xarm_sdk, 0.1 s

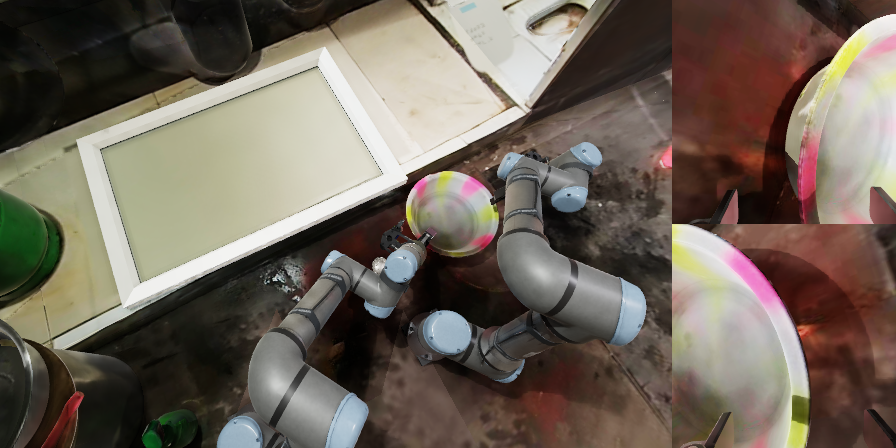R 270 -716 134, 12 33 -94, -32 -88 -35, 88. L 261 -398 128, 22 -53 -82, 31 -76 57, 88. Camera 73 1 1263, 31 -15 -94, -44 -90 0
right.set_servo_cartesian([270.0, -716.2, 133.8, -159.2, 0.0, -20.0])
right.set_gripper_position(850)
left.set_servo_cartesian([260.8, -397.5, 127.6, 145.1, 0.2, 22.4])
left.set_gripper_position(850)

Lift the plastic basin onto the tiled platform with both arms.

right.set_servo_cartesian([268.7, -717.7, 131.3, -159.1, 0.1, -20.1])
right.set_gripper_position(838)
left.set_servo_cartesian([260.8, -397.6, 127.6, 145.1, 0.2, 22.4])
left.set_gripper_position(841)
